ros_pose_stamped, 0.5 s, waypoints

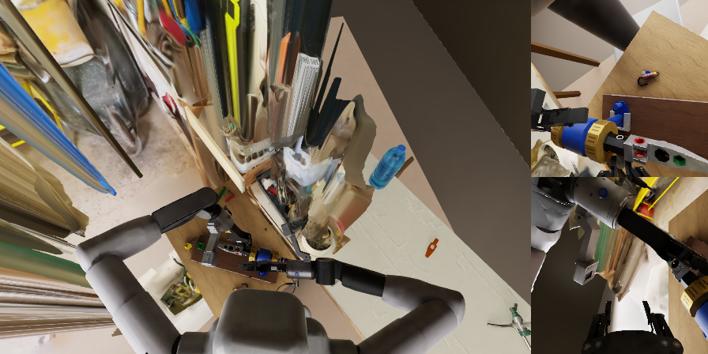R 253 81 183, 3 98 -19, 34 -19 -92, 44. L 344 85 99, -21 -47 -86, 12 86 -50, 11. Camera 37 12 1202, 47 2 -88, 5 -100 1
right_pose: {position: {x: 0.2526, y: 0.0810, z: 0.1831}, orientation: {x: -0.762, y: -0.122, z: -0.121, w: 0.625}}
right_gripper: {position: 0.0440}
left_pose: {position: {x: 0.3436, y: 0.0851, z: 0.0989}, orientation: {x: -0.088, y: -0.959, z: 0.253, w: 0.088}}
left_gripper: {position: 0.0112}

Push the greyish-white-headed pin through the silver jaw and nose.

right_pose: {position: {x: 0.2527, y: 0.0810, z: 0.1831}, orientation: {x: -0.762, y: -0.122, z: -0.121, w: 0.624}}
right_gripper: {position: 0.0443}
left_pose: {position: {x: 0.3427, y: 0.0852, z: 0.0993}, orientation: {x: -0.088, y: -0.960, z: 0.253, w: 0.084}}
left_gripper: {position: 0.0262}
